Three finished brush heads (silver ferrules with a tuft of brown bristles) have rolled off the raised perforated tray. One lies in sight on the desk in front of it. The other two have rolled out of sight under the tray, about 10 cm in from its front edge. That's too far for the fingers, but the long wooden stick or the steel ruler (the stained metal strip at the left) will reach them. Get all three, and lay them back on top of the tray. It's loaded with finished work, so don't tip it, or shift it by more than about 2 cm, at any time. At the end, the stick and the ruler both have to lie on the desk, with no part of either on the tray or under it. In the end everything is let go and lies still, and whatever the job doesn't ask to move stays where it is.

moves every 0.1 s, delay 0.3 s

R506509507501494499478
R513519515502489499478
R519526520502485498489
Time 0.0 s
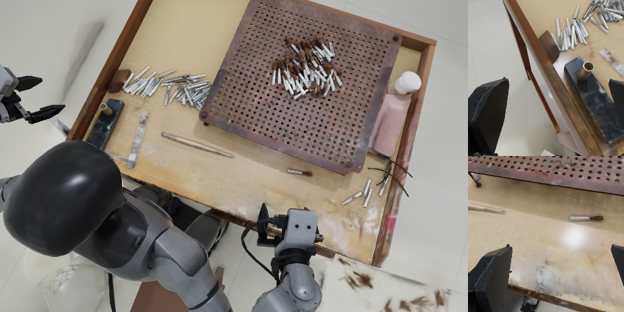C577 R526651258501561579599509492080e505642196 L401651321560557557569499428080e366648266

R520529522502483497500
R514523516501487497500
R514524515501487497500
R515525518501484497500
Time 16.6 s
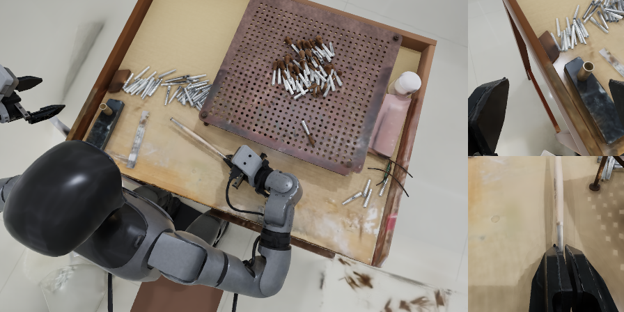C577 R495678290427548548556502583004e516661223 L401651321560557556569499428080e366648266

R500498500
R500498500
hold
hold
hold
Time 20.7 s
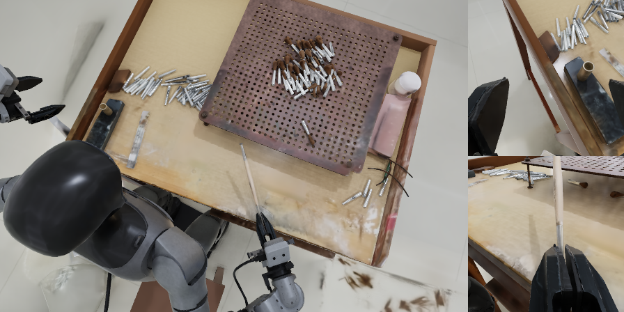C577 R515674256470517594595501531004e488656192 L401651321560557556569499428080e366648266

hold
R501502501492500498497
R501504501484500495497
R500505503479499493497
R501505504478499492497
R501504510481500493497
R501504515484501494497
R500502527490502496497
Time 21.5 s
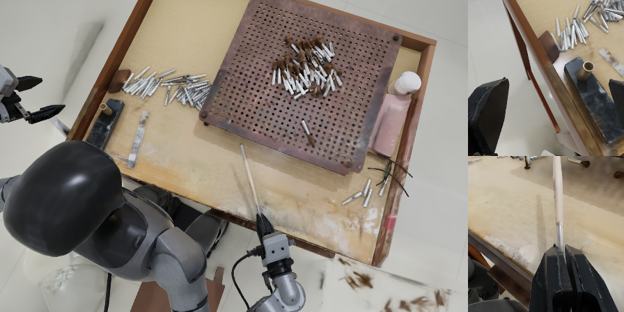C577 R515675256472535589596502530004e489650190 L401651321560557556569499428080e366648266

R500501535495503498497
R499499539499504500497
R498501539500505501497
R498502540499505501497
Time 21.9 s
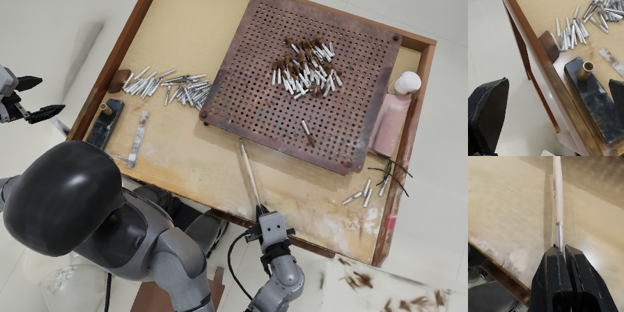C577 R516676263475552582596501528004e495643191 L401651321560557556569499428080e366648266

R498502540499505500497
R498503527498503500497
R495504526499505501497
R493502531499507500497
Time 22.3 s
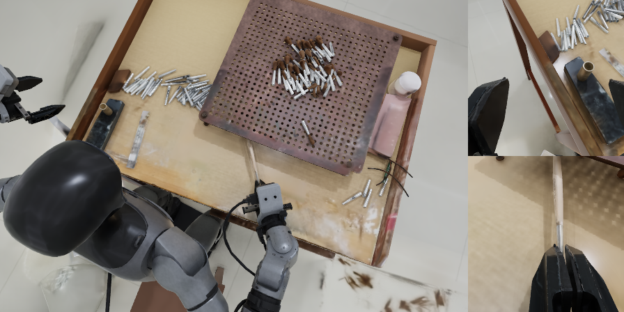C577 R515676277480552583597500523004e505644197 L401651321560557556569499428080e366648266

R490501538499507500497
R493504524498505501497
R486507519497509501497
R480505521498513500497
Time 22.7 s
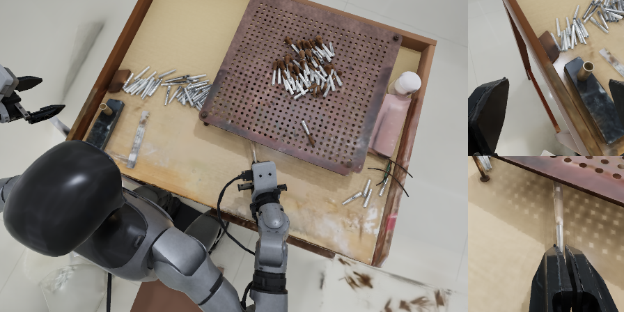C577 R513676289486551585599500517004e512645205 L401651321560557556569499428080e366648266

R472502524499512500497
R470507519497515501497
R467509516496517500497
R470509511496513499497
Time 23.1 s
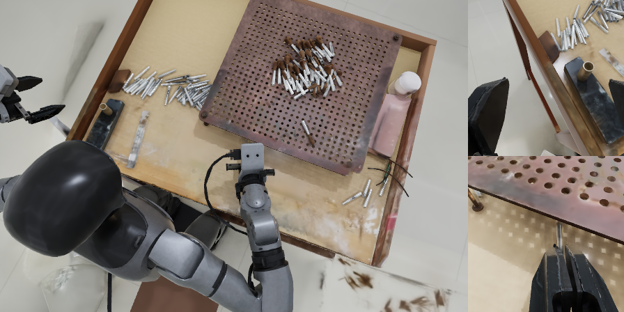C577 R508675299496551586600500505004e518648216 L401651321560557556569499428080e366648266

R476512507496510498497
R483512508497510497497
R489512508498506498497
R499515505498503497497
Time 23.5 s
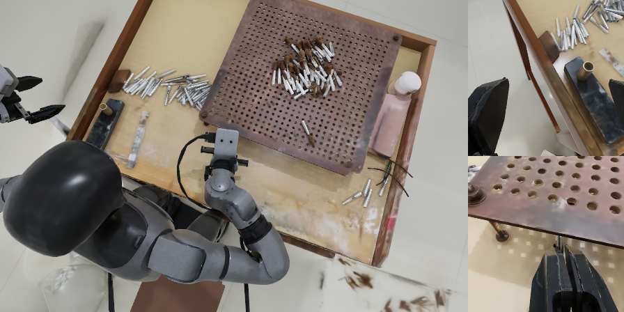C577 R497677305511552585599502486004e519660232 L401651321560557556569499428080e366648266

R504508504500502496497
R502501504501500497497
R511498504500501498497
R520498505499502498497
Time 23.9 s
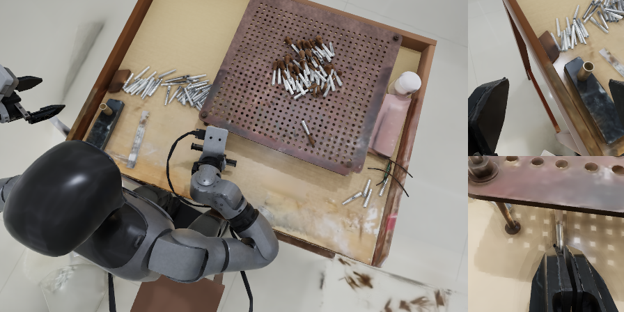C577 R492682307516556581598502480004e515666238 L401651321560557556569499428080e366648266

R530498505499505498497
R532498505499506498497
R534498501500509498497
R534498498500511498497
